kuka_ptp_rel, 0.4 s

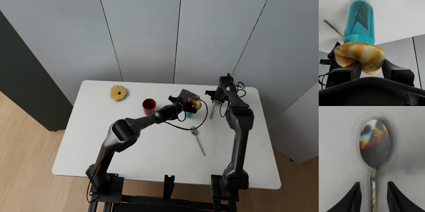R joints 2 139 -111 -3 62 20, 495 -314 43, 7 -3 -100, -33 -95 1, 30. L joints -47 122 -90 52 18 -61, 421 -116 156, 66 -42 -62, 54 84 0, 39. Camera -153 8 1054, 51 3 -86, 3 -100 -1

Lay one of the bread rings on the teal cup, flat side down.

R: PTP_REL {A1 -0.01, A2 0.85, A3 0.90, A4 -0.06, A5 -1.75, A6 0.11}
R: GRIP(30.4)
L: PTP_REL {A1 0.02, A2 0.74, A3 0.48, A4 3.04, A5 -0.71, A6 -3.20}
L: GRIP(33.9)
